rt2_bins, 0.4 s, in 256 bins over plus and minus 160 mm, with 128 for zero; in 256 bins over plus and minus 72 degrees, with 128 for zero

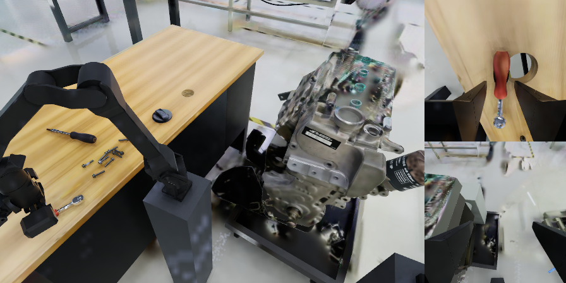R 354 -315 276, 75 -1 -66, -3 -100 -1, 86. L -220 563 26, 0 0 -100, 41 91 0, 40. Camera -325 40 618, 62 31 -72, 43 -90 -1

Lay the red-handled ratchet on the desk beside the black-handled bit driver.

0 128 128 128 128 128 128 0 128 128 121 128 128 128 133
